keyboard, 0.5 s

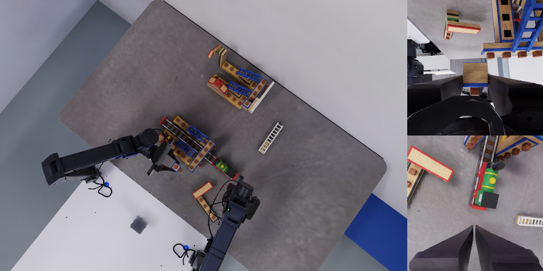R 101 1343 -40, 0 95 31, 41 -29 87, 3. L -124 1332 50, 75 47 -47, 56 -7 83, 31. Camera 1526, -1 99 13, 100 1 0

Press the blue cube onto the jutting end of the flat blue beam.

R> d26 f4 s53 i2 e9 l1 x1 L> d45 r6 w3 k1 e3 j3 x31
